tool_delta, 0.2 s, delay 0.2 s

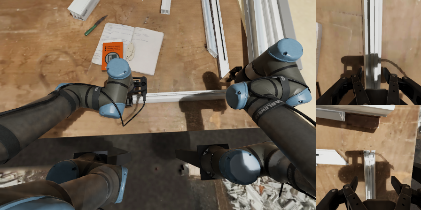R 377 646 274, 0 100 0, 6 0 -100, 87. L -120 727 254, 0 100 1, 7 1 -100, 62. Camera 728, 3 96 29, 100 -3 0

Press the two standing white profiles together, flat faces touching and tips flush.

R500500500500500500501 L500500469500500500526
